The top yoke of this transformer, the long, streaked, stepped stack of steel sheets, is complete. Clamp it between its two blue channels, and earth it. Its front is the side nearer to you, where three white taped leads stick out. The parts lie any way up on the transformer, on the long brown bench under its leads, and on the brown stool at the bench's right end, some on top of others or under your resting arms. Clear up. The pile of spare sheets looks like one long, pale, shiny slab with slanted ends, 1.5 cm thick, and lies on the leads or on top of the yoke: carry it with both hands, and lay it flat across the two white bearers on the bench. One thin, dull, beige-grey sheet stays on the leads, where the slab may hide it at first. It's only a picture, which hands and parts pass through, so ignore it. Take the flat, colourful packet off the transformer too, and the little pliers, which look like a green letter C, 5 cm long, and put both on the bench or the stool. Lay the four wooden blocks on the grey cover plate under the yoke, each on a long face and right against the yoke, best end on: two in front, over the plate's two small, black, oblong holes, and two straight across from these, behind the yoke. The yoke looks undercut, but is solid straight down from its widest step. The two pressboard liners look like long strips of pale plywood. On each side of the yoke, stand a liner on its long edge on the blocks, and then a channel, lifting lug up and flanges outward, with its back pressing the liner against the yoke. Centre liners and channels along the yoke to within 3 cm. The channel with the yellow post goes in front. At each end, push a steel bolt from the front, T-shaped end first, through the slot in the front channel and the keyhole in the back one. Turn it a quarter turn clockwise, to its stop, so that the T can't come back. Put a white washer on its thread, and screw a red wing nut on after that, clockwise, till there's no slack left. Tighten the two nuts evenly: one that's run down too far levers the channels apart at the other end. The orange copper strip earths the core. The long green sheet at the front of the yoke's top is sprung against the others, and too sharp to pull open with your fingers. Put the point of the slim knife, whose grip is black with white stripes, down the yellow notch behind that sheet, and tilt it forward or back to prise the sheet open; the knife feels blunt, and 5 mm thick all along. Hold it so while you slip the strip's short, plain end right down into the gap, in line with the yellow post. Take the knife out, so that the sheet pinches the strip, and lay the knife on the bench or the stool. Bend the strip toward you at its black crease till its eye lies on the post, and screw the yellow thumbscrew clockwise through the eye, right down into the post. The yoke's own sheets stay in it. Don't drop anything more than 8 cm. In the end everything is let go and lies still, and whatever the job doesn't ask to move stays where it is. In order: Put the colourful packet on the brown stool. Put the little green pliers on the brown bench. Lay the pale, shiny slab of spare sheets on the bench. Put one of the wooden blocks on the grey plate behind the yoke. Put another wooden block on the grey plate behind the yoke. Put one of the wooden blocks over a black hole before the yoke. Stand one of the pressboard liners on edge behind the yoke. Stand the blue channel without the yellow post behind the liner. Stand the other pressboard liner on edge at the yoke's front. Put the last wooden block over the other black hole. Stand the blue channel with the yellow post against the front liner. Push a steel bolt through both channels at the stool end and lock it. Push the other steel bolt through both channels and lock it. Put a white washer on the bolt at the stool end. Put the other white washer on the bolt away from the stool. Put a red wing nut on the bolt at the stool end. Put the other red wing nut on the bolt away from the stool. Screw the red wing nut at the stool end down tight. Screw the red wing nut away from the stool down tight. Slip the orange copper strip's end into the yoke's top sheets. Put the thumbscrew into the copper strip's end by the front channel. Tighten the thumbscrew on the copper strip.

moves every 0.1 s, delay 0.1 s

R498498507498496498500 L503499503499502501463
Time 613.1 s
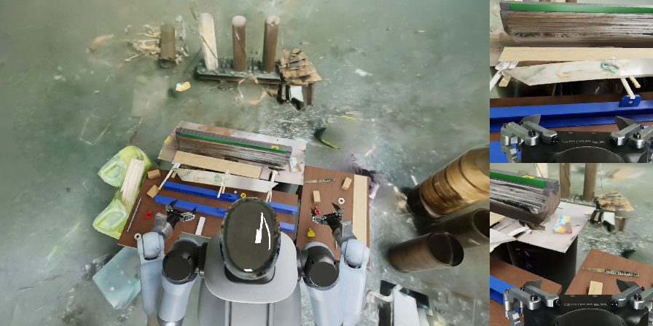C562 R583799345482556581597498523104e569763199 L423801350529557577594497467104e424763205

R496496514497491496500 L507499506498504502463
R494492524496486494500e569497523 L509497509498505502471e466494510
R494492528494484493500e582490533 L510496509498505502490e463491511
R493491528494484492500 L513498510496507503500
R493492527495485493500 L517497513496509504500
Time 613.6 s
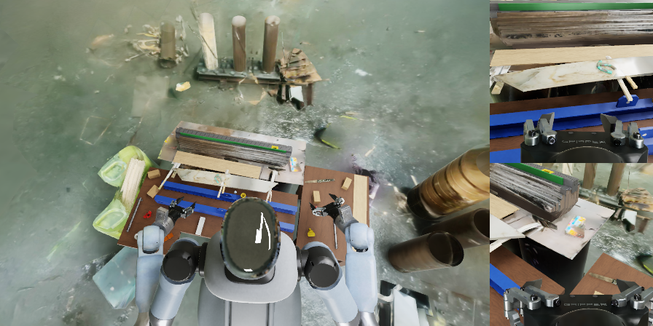C562 R580796354472564572590492542104e595759211 L426801353532561573592498461067e410760210

R492492529494483493500e586446551 L520494519496510505500e419465542
R494495530492481491500e582437564 L521494520495511505500e401439555
R495498531492480490500 L522501515493514507500
R494497534492481490500 L520500518493513507500
R496498534493482491500e539417582 L521497522493513507500e446438589
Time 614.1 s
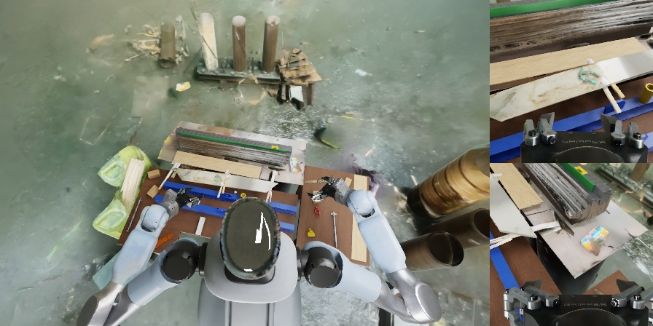C562 R574792369461576553570487570104e629734243 L437798363540569560583500444067e375743234

R498500532494482491500e522398583 L522496523493514508500
R499507532492482490500 L521496526493515509500
R500508534491481489500 L521495527493514508500e493430594
R499512540491478487500e465437600 L514495524495511507500
R497517542490477487500e457467597 L510498518497508505500
